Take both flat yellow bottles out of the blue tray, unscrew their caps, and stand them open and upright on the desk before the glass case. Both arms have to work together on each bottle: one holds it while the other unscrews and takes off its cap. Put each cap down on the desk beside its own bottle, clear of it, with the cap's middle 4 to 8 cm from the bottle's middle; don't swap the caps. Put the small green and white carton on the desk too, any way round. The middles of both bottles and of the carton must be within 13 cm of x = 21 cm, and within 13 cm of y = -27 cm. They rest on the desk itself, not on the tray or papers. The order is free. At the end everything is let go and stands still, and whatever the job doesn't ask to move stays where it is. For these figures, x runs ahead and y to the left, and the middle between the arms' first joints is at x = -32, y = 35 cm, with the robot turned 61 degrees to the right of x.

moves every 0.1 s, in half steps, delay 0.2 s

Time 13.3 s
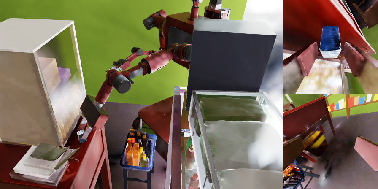C534 R435707621423535447456531584092e553708704 L432675425450581470551500414045e541596478

L519472512
L537444523
L559460546504508495500
L581496565505514489500
L589512574506514487500
L591518574506516485500
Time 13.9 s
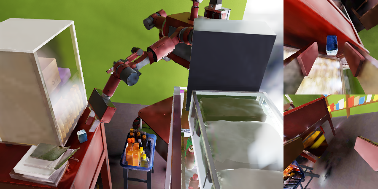C534 R435707621423535447456531584092e553708704 L446672434454585475547499412045e547579481

L589526574506518485500
L588532571508516486500
L583550566507516483500
L578564560505518483500
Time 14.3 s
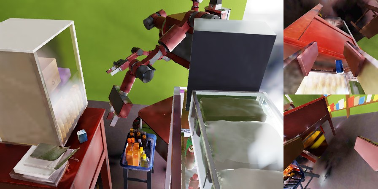C534 R435707621423535447456531584092e553708704 L467678451462591485535499406045e555566482

L571582550505518483500
L563596541505518483500
L556606537503516482500
L551610533503516482500
